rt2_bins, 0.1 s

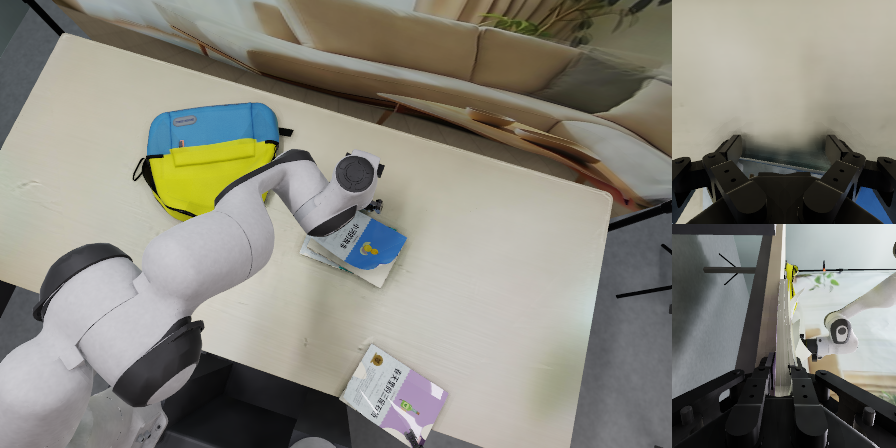R 131 -413 6, 70 71 -2, 1 1 100, 12. L 627 -136 9, 15 1 -99, -6 -100 -1, 85. Camera 324 -178 1003, 23 7 -97, 28 -96 0

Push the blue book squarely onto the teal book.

0 128 129 128 128 129 128 254 128 128 128 128 128 128 0
